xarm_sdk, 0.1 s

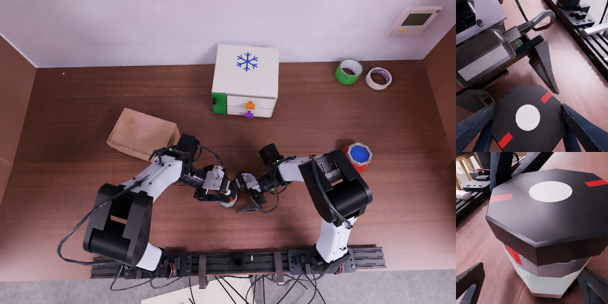R 197 8 26, -36 86 -37, 93 33 -14, 87. L 207 35 89, -27 -80 -54, -95 30 4, 58. Camera 29 34 894, 36 -1 -93, -2 -100 0
right.set_servo_cartesian([197.1, 7.9, 26.2, -159.3, -66.9, 90.1])
right.set_gripper_position(792)
left.set_servo_cartesian([206.5, 34.9, 89.3, 176.2, -57.2, -104.1])
left.set_gripper_position(523)

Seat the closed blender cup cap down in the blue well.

right.set_servo_cartesian([220.3, -16.4, 45.8, -165.3, -70.6, 93.2])
right.set_gripper_position(800)
left.set_servo_cartesian([206.0, 35.1, 89.5, 176.4, -57.2, -104.1])
left.set_gripper_position(359)
